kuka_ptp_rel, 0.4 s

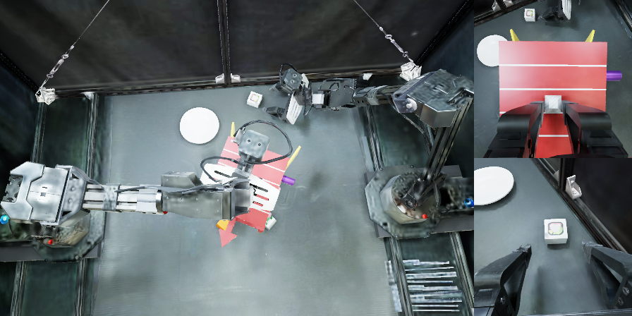R joints -57 20 38 130 36 -153, 339 -124 43, 36 78 -51, 91 -42 0, 66. L joints -7 21 -29 26 88 -72, 29 -25 257, 41 -20 -89, -42 -91 1, 20. Camera -160 -4 981, 32 -1 -95, -7 -100 -1

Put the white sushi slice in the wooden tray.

R: PTP_REL {A1 2.01, A2 5.74, A3 -5.95, A4 3.51, A5 -0.28, A6 -1.45}
R: GRIP(67.3)
L: GRIP(0.2)
